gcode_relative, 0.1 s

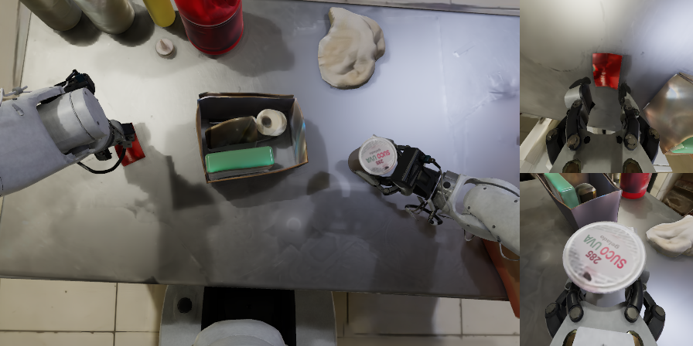R 408 -234 81, 42 84 -35, 89 -45 0, 67. L 431 285 65, 8 4 -100, 43 -90 0, 45. Camera 299 2 861, 9 -2 -100, 2 -100 2

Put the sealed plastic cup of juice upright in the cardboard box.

T1 G91 G1 X0.3 Y-0.2 Z-4.5 A0.0 B0.2 C0.1 S26.5
T2 G91 G1 X0.0 Y0.0 Z0.0 A0.0 B0.0 C0.0 S46.0
